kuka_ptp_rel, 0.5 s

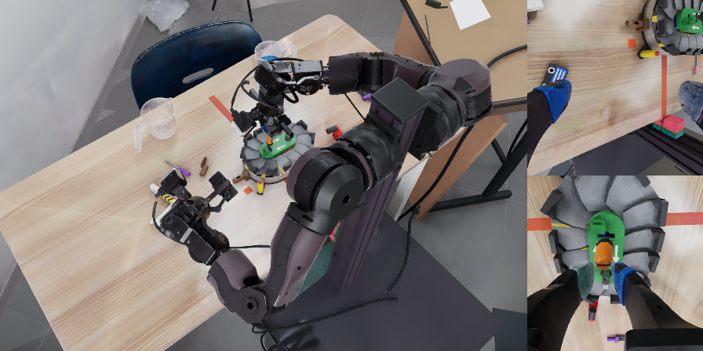R joints 64 4 -76 58 54 35 -74, 325 12 130, 1 0 -100, 100 -3 1, 15. L joints 12 -47 -16 96 -81 -13 66, 239 243 155, 41 -51 -75, -7 -84 54, 92. Camera -261 462 1105, 43 -31 -85, -59 -81 0

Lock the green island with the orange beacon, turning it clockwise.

R: PTP_REL {A1 -0.12, A2 -1.03, A3 -0.42, A4 -2.44, A5 -0.67, A6 0.89, A7 1.04}
R: GRIP(0.0)
L: GRIP(92.8)
